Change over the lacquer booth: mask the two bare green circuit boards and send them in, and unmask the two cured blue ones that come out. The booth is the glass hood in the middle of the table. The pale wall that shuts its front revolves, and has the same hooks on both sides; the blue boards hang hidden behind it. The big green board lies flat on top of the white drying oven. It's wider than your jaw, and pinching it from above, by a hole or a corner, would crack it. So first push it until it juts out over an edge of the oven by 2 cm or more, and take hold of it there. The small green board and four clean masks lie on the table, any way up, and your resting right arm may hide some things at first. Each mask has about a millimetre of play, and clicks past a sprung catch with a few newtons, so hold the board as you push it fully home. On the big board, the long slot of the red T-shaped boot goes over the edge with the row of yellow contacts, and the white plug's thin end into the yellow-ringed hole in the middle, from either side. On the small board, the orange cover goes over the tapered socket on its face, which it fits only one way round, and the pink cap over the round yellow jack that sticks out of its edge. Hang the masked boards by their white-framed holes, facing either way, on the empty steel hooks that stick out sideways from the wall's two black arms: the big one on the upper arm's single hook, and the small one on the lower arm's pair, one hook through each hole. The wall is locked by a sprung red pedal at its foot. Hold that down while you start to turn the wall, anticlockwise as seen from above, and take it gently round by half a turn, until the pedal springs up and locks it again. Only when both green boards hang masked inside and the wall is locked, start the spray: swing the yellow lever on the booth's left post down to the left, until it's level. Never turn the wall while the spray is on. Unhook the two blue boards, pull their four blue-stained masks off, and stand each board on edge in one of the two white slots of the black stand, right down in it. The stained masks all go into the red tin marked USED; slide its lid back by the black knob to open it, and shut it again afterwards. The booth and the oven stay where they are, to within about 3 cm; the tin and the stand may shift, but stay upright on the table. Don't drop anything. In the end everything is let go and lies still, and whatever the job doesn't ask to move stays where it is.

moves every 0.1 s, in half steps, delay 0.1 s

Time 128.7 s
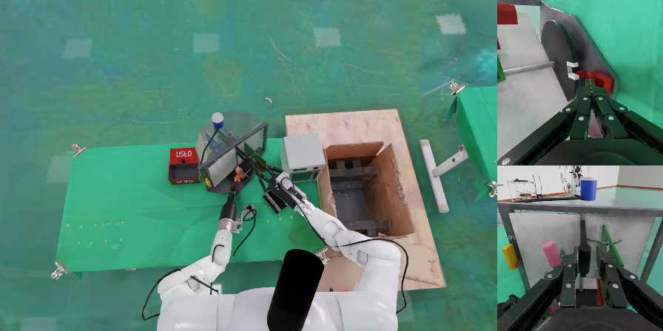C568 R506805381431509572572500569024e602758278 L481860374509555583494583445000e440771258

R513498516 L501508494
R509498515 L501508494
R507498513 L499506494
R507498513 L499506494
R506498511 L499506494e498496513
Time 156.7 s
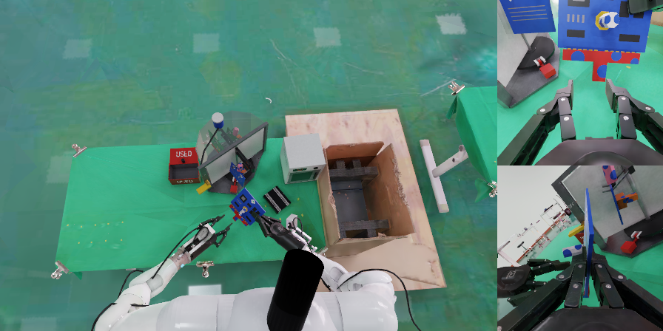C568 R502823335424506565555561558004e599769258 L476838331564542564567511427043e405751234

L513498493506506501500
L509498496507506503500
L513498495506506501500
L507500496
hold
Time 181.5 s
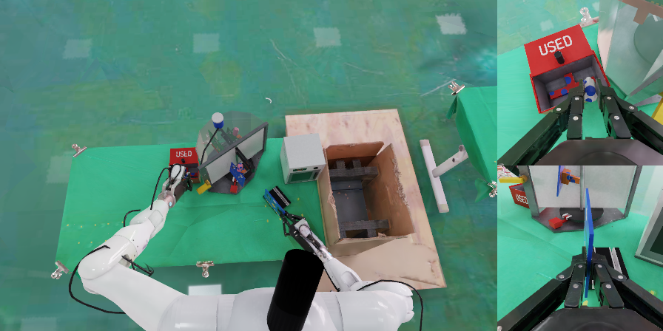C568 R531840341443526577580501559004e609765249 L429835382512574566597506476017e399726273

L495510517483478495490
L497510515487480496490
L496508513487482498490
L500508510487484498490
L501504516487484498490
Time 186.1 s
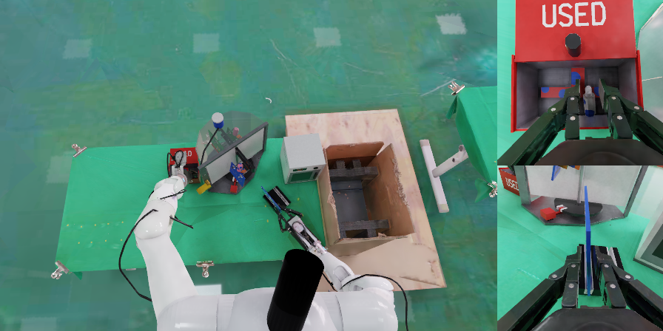C568 R529847348444527578579490560017e598770253 L426857393498587550600500505025e427736298

R505498503 L504502497
R503498504
R500498502
hold
R514492477 L501478494
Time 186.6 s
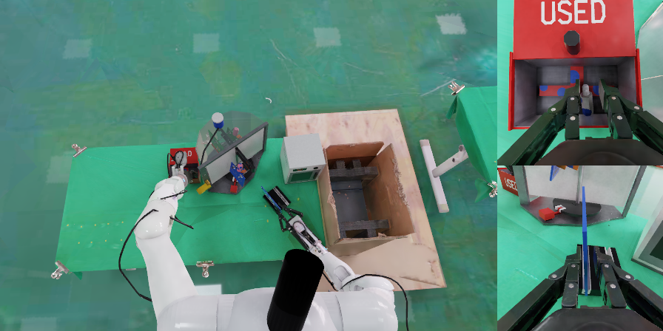C568 R529847349444527578579489560017e599770253 L427858393498587549600500505025e426735297

R532484455 L500456488
R548486442 L493444487
R550486443 L491446484
R521464461499500504500 L495454487
R496442480500500510500 L494462489
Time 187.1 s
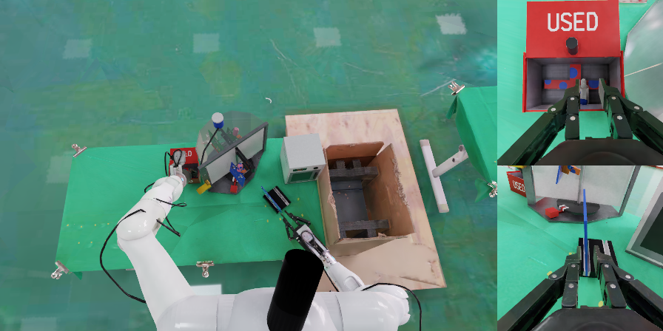C568 R536841337443526578579490561017e608766247 L428846390498587550600499505025e417726296

R488430492500500512500 L496466489
R496464493499500506500 L495478493
R485472507497500507506 L496492499
R465464519496500511506
R469466520498500509505
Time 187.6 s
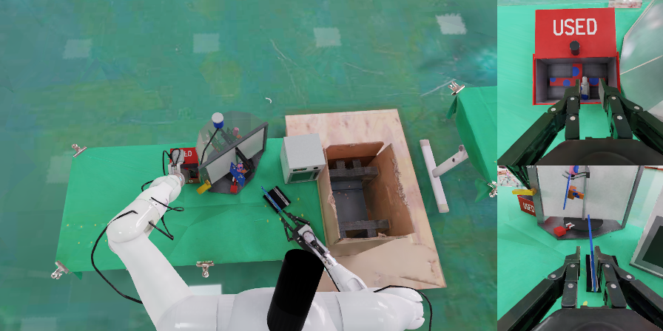C568 R530828337441521578579499561021e614761246 L427841388498587550600500505025e414722294

R471484526497502507500
R460492534495502507500
R445488543496500509500
R443490544496500509500
R443494544493500507505
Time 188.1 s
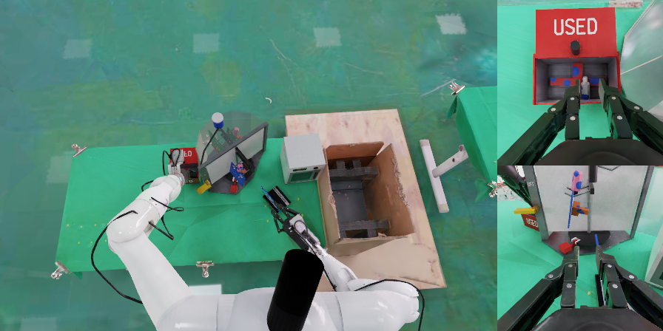C568 R520825346440520578580506560023e611763250 L427841388498587550600500505025e414722294

R441494544493500505505
R444494546493500505500
R445494541493500507500
R452492536493500505500
R460494532495500503500
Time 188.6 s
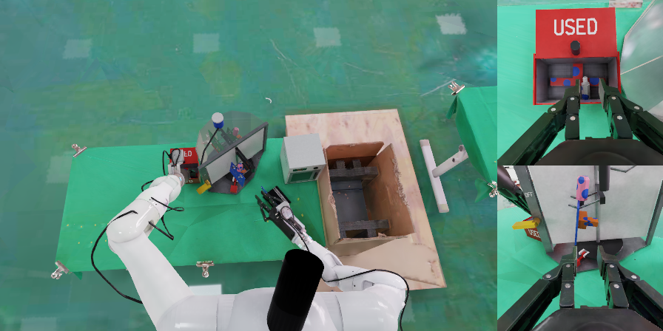C568 R507825356439522576579513559027e605766257 L427841388498587550600500505025e414722294

R467494527495500503500
R469496520
R477496517496500503500
R478498514
R484498513496500503500
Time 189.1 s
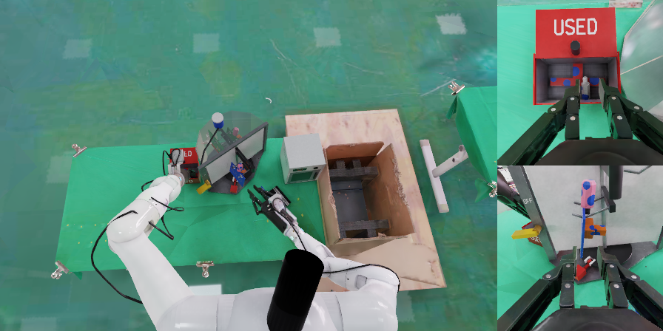C568 R500824362439524576579517559027e601767260 L427841388498587550600500505025e414722294

R486498511
R491498506
R491498506
R489500508498500500500
R488498511
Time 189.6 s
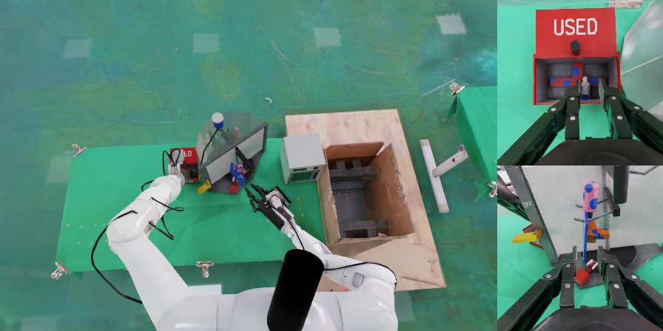C568 R498824364439525575579518559027e599768261 L427841388498587550600500505025e414722294

R487496509496502501500
R491498504
R494500499
R498504498
hold
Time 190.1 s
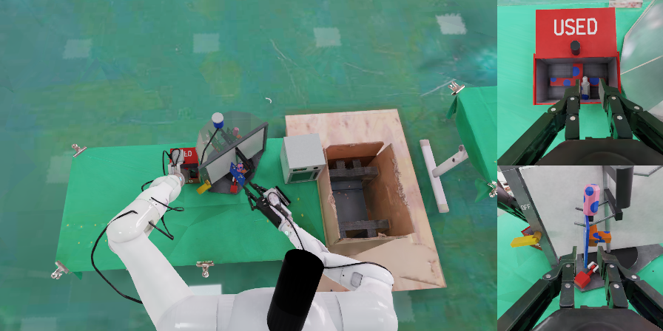C568 R496823365439526575579519558027e597769262 L427841388498587550600500505025e414722294

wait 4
R494504509502498502500
R485506517
R482502520
R481500518
R487502515
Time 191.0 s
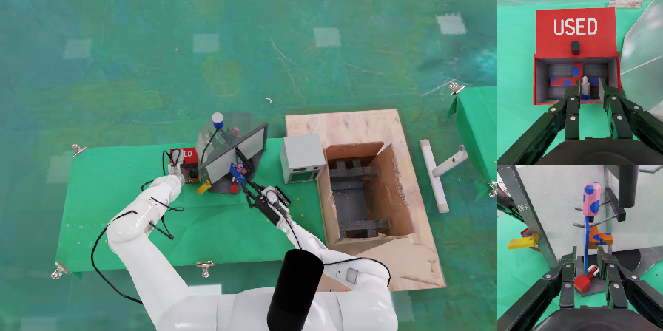C568 R494825368439525575579520558027e594769265 L427841388498587550600500505025e414722294

R488500513
R490502510
R490502510
R490500510
R490500510
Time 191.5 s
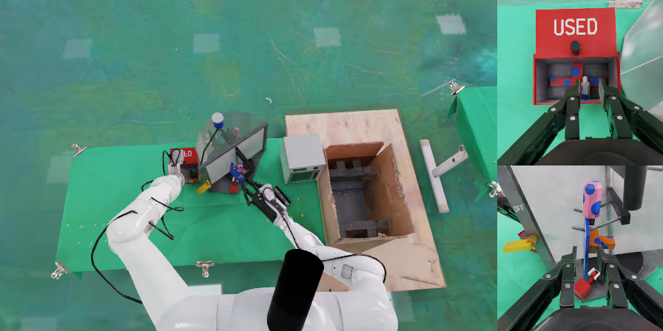C568 R491826371439525575579519558027e591769268 L427841388498587550600500505025e414722294

R493500507500498500473
R495498503500498500473
R498498502502500500483
hold
hold
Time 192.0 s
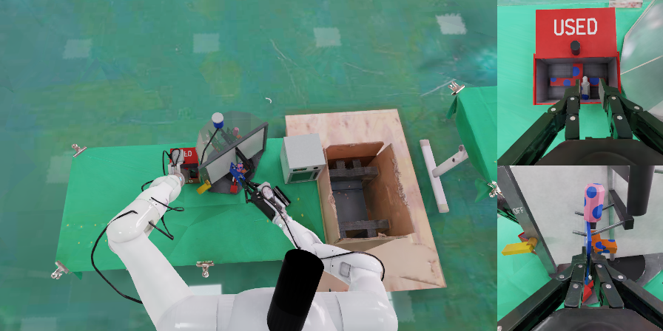C568 R490825372438524575579519559004e590769270 L427841388498587550600500505025e414722294

hold
hold
R502500500503500495497
R502498502506500491497
R500496500507500493497
R497494496505502493497
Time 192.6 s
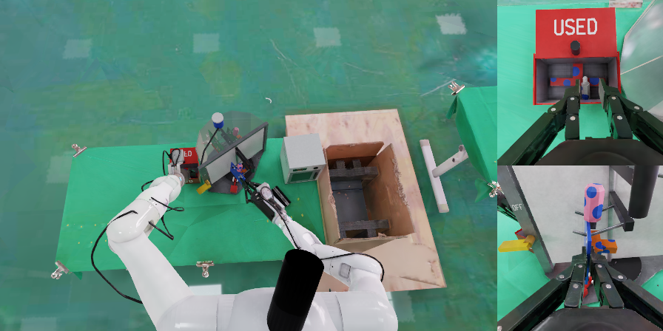C568 R491825373439525576579513559004e590770268 L427841388498587550600500505025e414722294

R491492494
R484490489
R486490491
R488490490e497502496
R490492492e500500500
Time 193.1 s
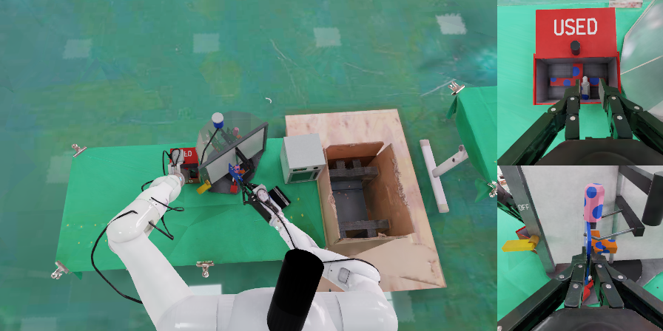C568 R488823370441525576580510559004e588771264 L427841388498587550600500505025e414722294

R491492494
R493492497
R491490496
R491490496
R491490496
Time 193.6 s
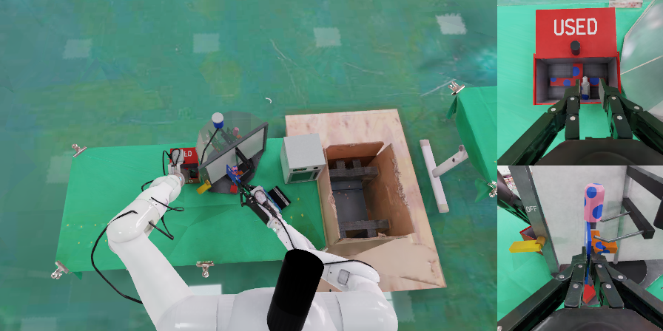C568 R486822368440525576580510559004e588772263 L427841388498587550600500505025e414722294

R494492499
R498494500
R500496502
R500496502
R501496504
R501496504
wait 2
R497502496507496495497 L504480477495502495500
R494506491513490485497 L507462452488506492500
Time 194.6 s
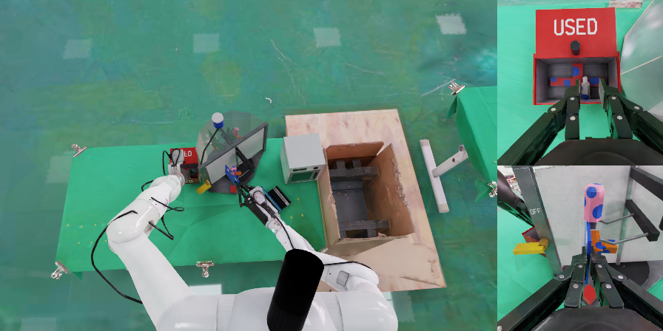C568 R485821368440524576580509560004e587772262 L428840386500588548600499503025e412720294

R491512485515488481497 L502454447486506491500
R495512487517488480497 L517456450486506489508
R495512485520486478497 L528454454486504489508
R498508490515490483497 L524468469490504492506
R498506490517490482497 L523472471491504494506
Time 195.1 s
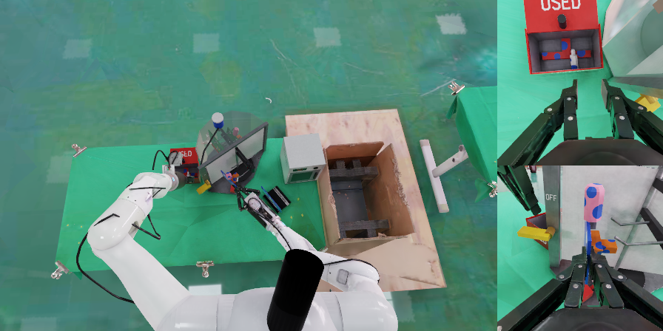C568 R482823365436524573573487568004e588771265 L432830374509592537600491497033e406711291

R495508485522486479497 L527470460486504493505
R495512483524484475497 L535462460486506493505
R495510485524484475497 L534464457486506493500
R497510484524484477497 L538466456486508493500
R498510482526484477497 L540468455484508493500
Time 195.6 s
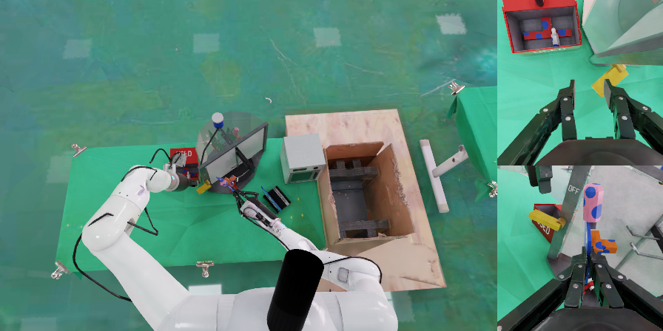C568 R480825361431522569558460571004e589770267 L440822363516596524599485493039e407706291

R497510482526484477497 L543470459484508493505
R495510483526484477497 L548470462484508493505
R497508482526484477497 L548472462485508495500
R496508480524482477497 L552474463485510495500
R496508480524482477497 L546480466485508497500
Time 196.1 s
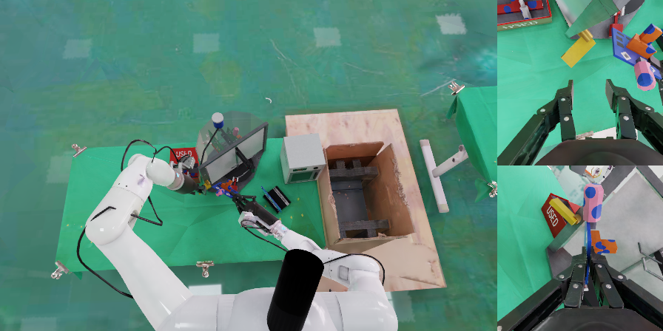C568 R478827355426522563536434566004e589769269 L451815352522597508597479488043e411703296

R497508482526484478497 L539482472487506496500
R496506480526482478497 L532486477489506498500
R491504477526482478497 L529490482491504498500
R494498479527482480497 L526494485493504497500
R495500474525482481497 L520496488495504497500
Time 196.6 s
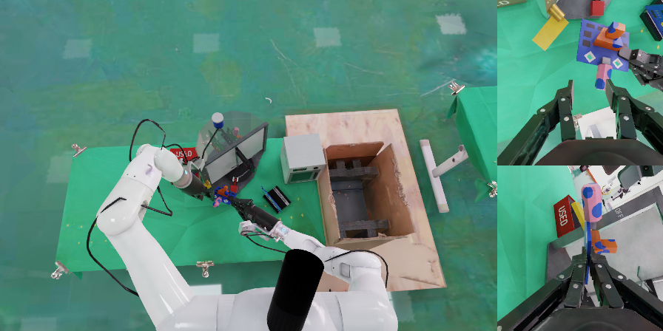C568 R476828350420522556513415551004e591767272 L458812345524597498596476486043e416701301

R499498474527482480497 L518498490
R497498472527482480497 L516500491496502499500
R497498472525482483497 L515502491e514494509
R497496474523482483497 L516502489496502499500
R500496478520486486497 L515500491
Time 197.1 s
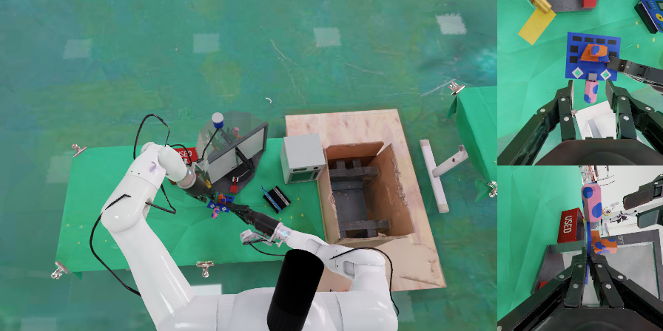C568 R474826343415523548491405530004e594765273 L462813343524597494596475485043e419701302

R500498482516488489497 L513500491496502499500
R501502484514490489497 L507500495
R502500487512490489497 L504500499
R502500487513492491497
R502500489513492491497 L504502497
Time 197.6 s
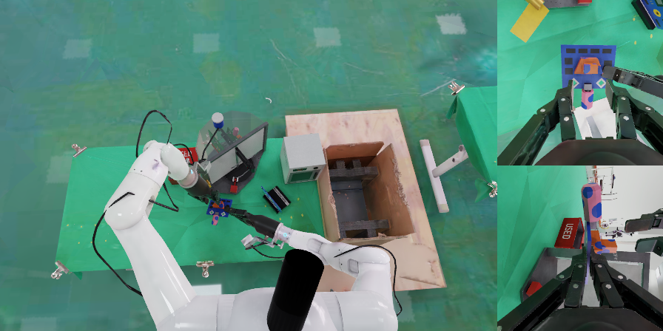C568 R474825339413524543480403515004e597763275 L463812342524597493596475485043e420701303

R501500485511492492497 L504502497
R502498487513490491497 Le500488500
R502502491507494495497 Le500486500
R504502497 L501498504
R504502499
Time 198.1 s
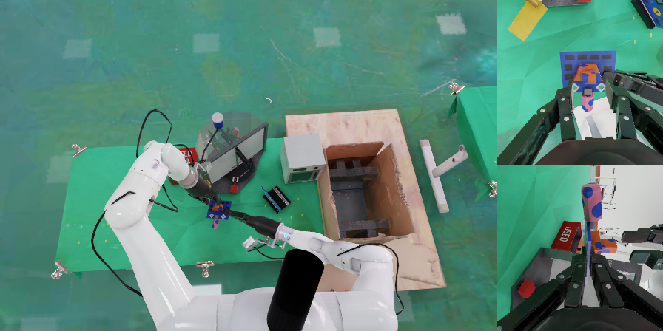C568 R473825337412525540475403507004e598762276 L463812342525597492595474485043e421700304

R504504499
hold
hold
hold
hold
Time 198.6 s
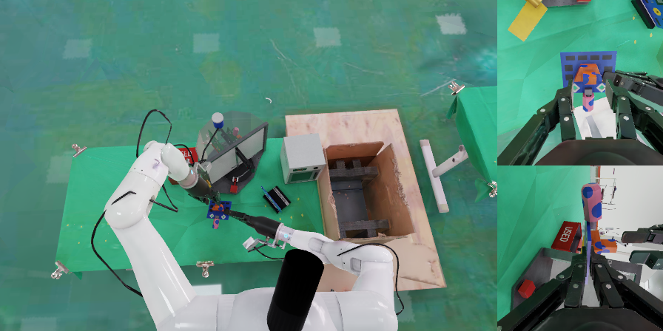C568 R473825336412526540475403507004e598762276 L463813341525597492595474485043e421700304

hold
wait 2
L504510499
L507522496
L507528493
L503524493
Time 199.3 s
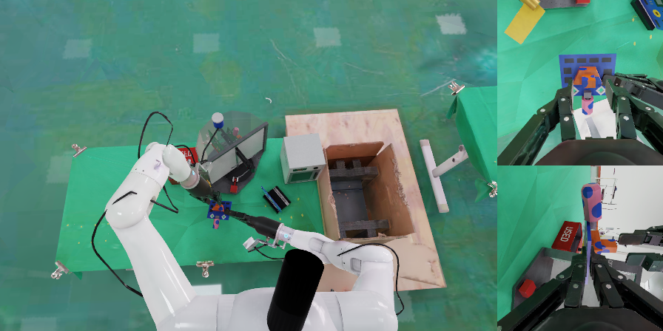C568 R474825336412526540475403507004e598762276 L464816342525597493595474485043e421701304

L503520495
L503518495
L503518495
L501516496
L501516496
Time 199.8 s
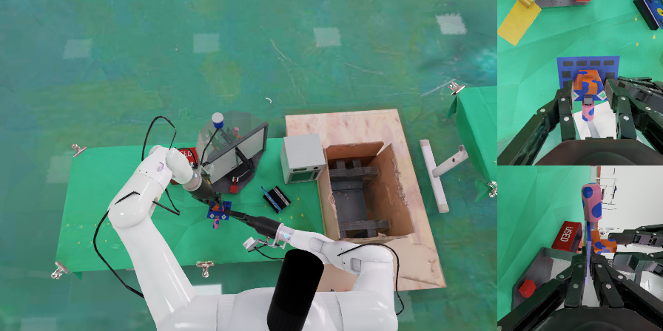C568 R474825336412526540475403507004e598762276 L465819341525597493595474485043e421703304

L501516496
L501512496500500500460
L499506496500500500460
L497504496500500500469
L497504496500500502481
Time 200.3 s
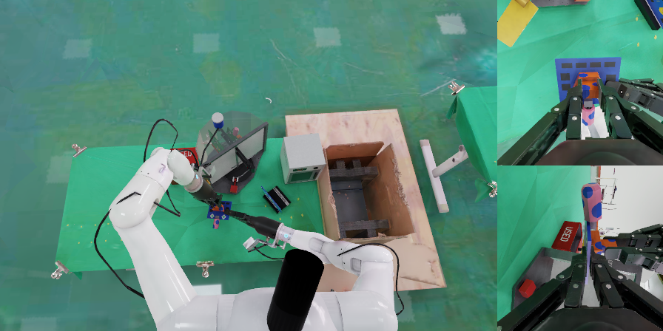C568 R474825337412526540475403507004e598762276 L466821341525597493595474484020e421704304

L497504496500500502481
L498502498500500500481
hold
hold
hold
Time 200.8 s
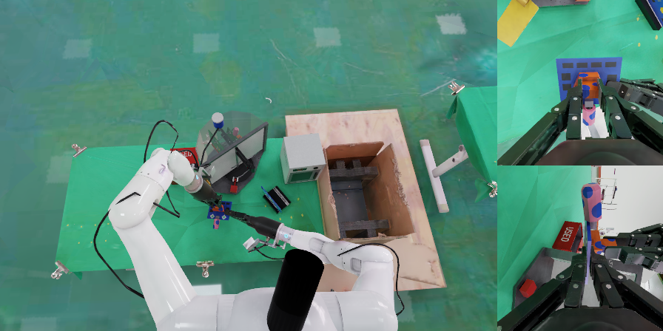C568 R474826336412526540475404507004e598762276 L466822341525597493595474484020e421704304

hold
L498494498
L496490499
L494482501
L495478503
R502504502 L495472503
R502504502 L493468504
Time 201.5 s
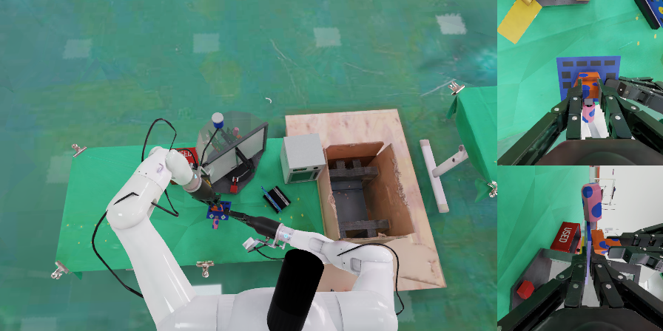C568 R473825336412526540475403507004e598762276 L465818341525597493595475484020e420702303

L496480503
L503490505
L505496503
L505496503
L505496505
L507496505
L505496503
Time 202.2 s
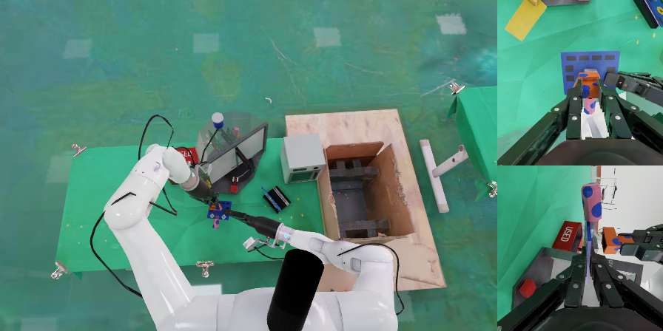C568 R474825337412526540475403508004e598762276 L463815341524597493596475485020e420701303

L504498501
hold
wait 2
L477496517507494503490
L454492534513488506490
L433498542518486509490
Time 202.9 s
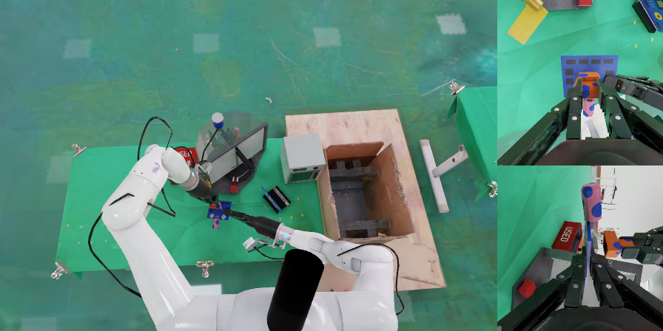C568 R473825336412526540475403507004e598762276 L462814343524597497596476486020e418700302

L434506539518486509490
L436510539518486509490
L436512539518486509490
L436516539518486509490
L438518539516486509490
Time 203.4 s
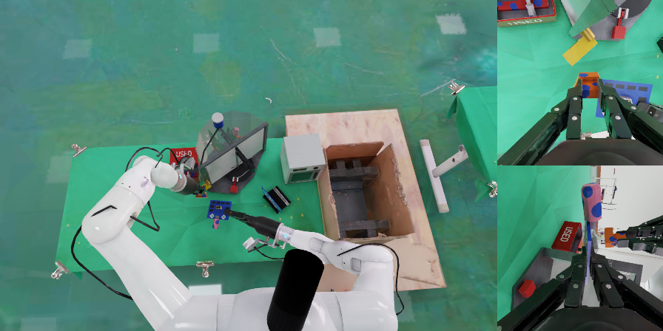C568 R473825336412526540475403507004e598762276 L445816356516597518599485497020e408699293

L440522538516486509490
L440524538516486509490
L442528538516486511490
L447530539516486511490
L453534540516488511490e494534491
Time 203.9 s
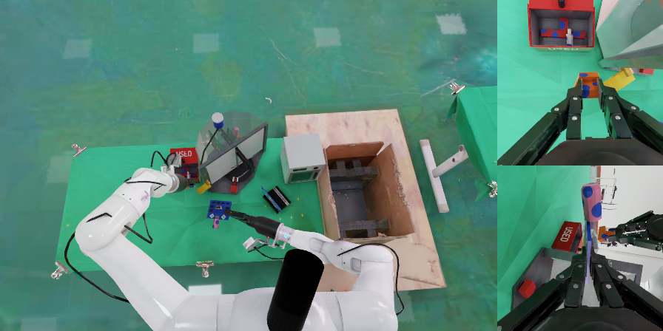C568 R473825336412526540475403507004e598762276 L432822367505594534599492510020e405702290

L453538540516488509490e497540495
L461538538516488509490
L463536538516488509490
L471534528514492509490
L474530523512492508490
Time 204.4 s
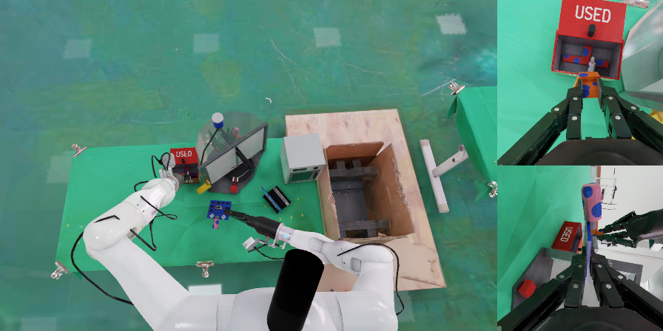C568 R473825336412526540475403507004e598762276 L422830377493588547597496522020e406711290

L482524520512494508490
L485520519509496506490
L486516513507498507490
L486512513507496505490
L489512506505496503490
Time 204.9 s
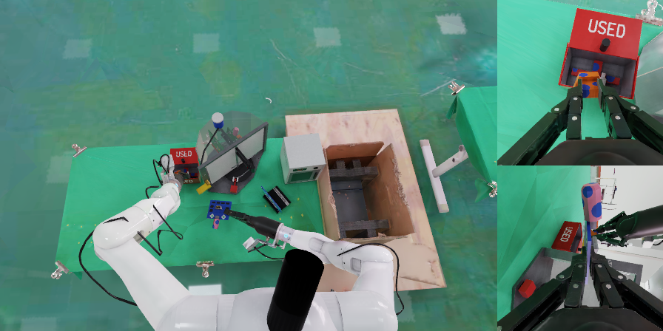C568 R473825336412526540475403507004e598762276 L418834382486583554596499527020e407718290

L489512506505496503490
L487512507505496503490
L489512506505498503490
L489510506505498505490
L491510506505496505490
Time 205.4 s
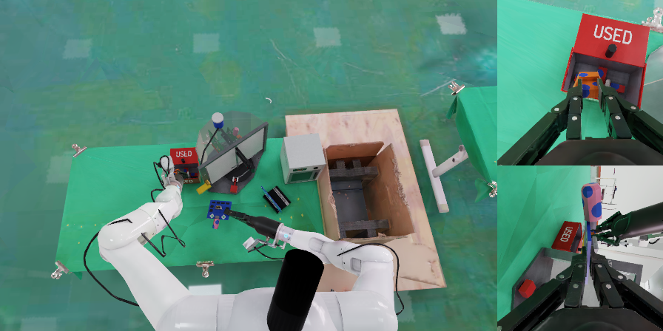C568 R473825336412526540475403507004e598762276 L416837384483580557595499530020e409722289

L495508503
L496504501
L496500499
L496500499
L496502499
L496502499
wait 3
L496520509
L491540518
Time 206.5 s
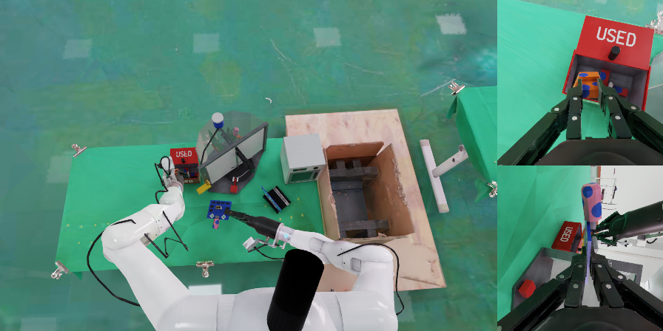C568 R473825336412526540475403507004e598762276 L414839385481579558595500532020e411726290

L498544519
L503540516
L502534512
L502532508
L502526508
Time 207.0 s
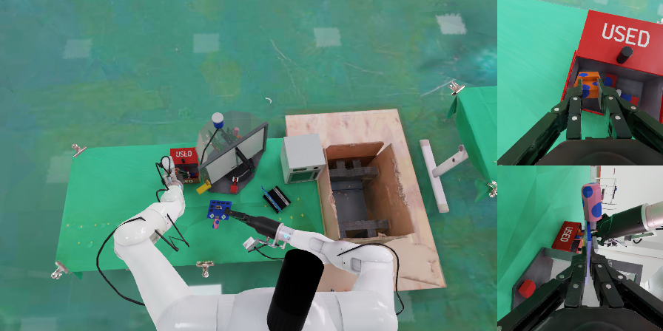C568 R473825336412526540475403507004e598762276 L413848390481579558595500531020e416731292

L503522505
L503518505
L503516504
L503516504
L503516504
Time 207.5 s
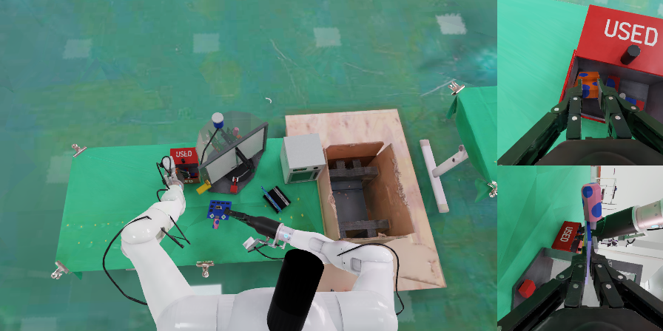C568 R473825336412526540475403507004e598762276 L413852391481579558595500531020e419734293

L503516504
L503514504
L504510501
L504504499
L504502497
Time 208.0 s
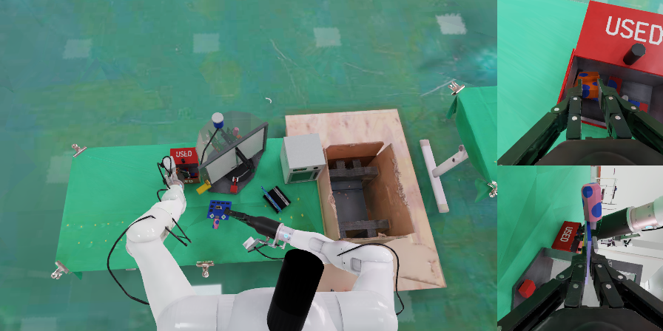C568 R473825336412526540475403507004e598762276 L412854392481579558595500531020e421736294

L504502497
hold
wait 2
R522516508497502495497 L500502500498500498514
R544532514493504487497 L500502500498500498510
R543540532488508478497 L500500502500500500508
